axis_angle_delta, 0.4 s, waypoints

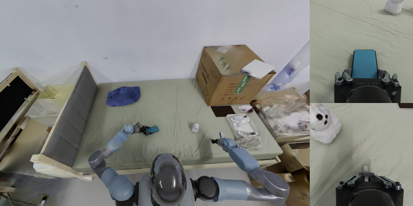R 424 -541 35, 48 -2 -88, -2 -100 1, 10. L 580 70 26, 26 -68 -68, -93 -37 1, 71. Camera -61 39 1261, 64 -2 -77, -6 -100 -2

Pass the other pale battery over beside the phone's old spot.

right position: 6.3 15.3 6.0; rotation: 0.05 -0.13 0.99 11.3; gripper: 0.0
left position: -0.8 12.1 11.8; rotation: -0.07 -0.11 0.99 11.6; gripper: 3.1
